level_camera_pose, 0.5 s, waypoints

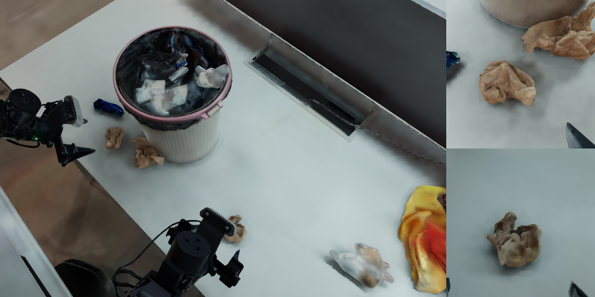R -8 791 195, 43 70 56, 79 0 -61, 87. L -343 795 460, 65 71 28, 39 0 -92, 87. Camera 866, 0 88 47, 100 0 0
R498698299543570556579500439087 L414699365565571528539500408087

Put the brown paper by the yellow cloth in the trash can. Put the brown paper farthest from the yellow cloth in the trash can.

R505711308543570556579500439084 L423709369565571528539501408088
